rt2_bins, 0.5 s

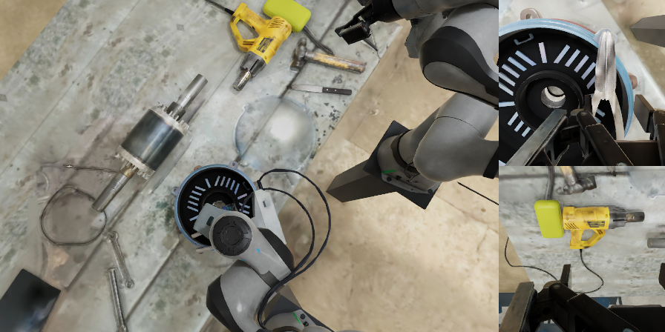R 351 -387 390, 48 -1 -88, 1 100 0, 88. L 290 147 161, 0 0 -100, -80 60 0, 48. Camera 279 108 1130, 9 -13 -99, -82 -57 0

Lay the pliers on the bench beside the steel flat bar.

0 128 128 128 128 128 128 0 128 127 116 128 128 128 114
